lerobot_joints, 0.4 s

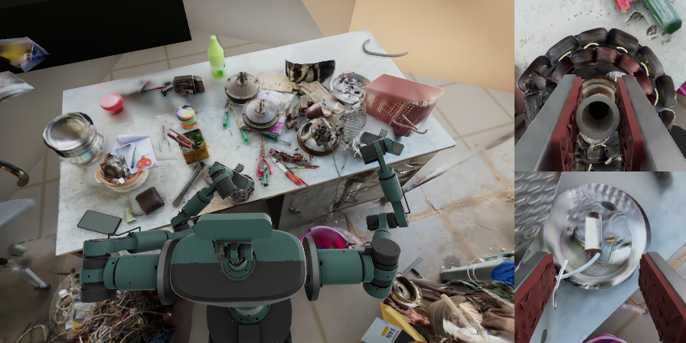R joints 145 -64 65 93 16 -105 -137, 541 -572 186, 57 -28 -77, -45 -90 -1, 39. L joints -111 -121 151 -102 10 116 -27, 415 17 125, 37 -23 -90, -55 -84 0, 14. Camera -138 -47 1189, 48 -1 -88, -2 -100 0
{"right_j1.pos": 144.6, "right_j2.pos": -63.5, "right_j3.pos": 64.7, "right_j4.pos": 93.1, "right_j5.pos": 16.5, "right_j6.pos": -104.7, "right_j7.pos": -137.3, "right_grip.pos": 46, "left_j1.pos": -111.2, "left_j2.pos": -120.8, "left_j3.pos": 150.6, "left_j4.pos": -101.6, "left_j5.pos": 10.2, "left_j6.pos": 115.8, "left_j7.pos": -26.6, "left_grip.pos": 16}

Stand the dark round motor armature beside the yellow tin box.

{"right_j1.pos": 144.6, "right_j2.pos": -63.5, "right_j3.pos": 64.7, "right_j4.pos": 93.1, "right_j5.pos": 16.5, "right_j6.pos": -104.7, "right_j7.pos": -137.3, "right_grip.pos": 44, "left_j1.pos": -116.4, "left_j2.pos": -126.7, "left_j3.pos": 146.9, "left_j4.pos": -101.5, "left_j5.pos": 10.8, "left_j6.pos": 121.3, "left_j7.pos": -23.8, "left_grip.pos": 0}
